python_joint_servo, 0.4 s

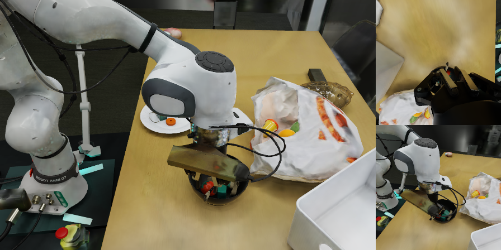R joints 0 -12 -26 -135 -6 126 -86, 428 -215 134, 0 0 -100, -90 44 0, 40. Camera 322 -704 752, 9 76 -65, 99 -11 1
arm.servo_j([0.009, -0.213, -0.457, -2.356, -0.109, 2.197, -1.504])
arm.gripper.move(0.040)

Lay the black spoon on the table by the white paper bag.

arm.servo_j([0.009, -0.151, -0.468, -2.411, -0.085, 2.309, -1.534])
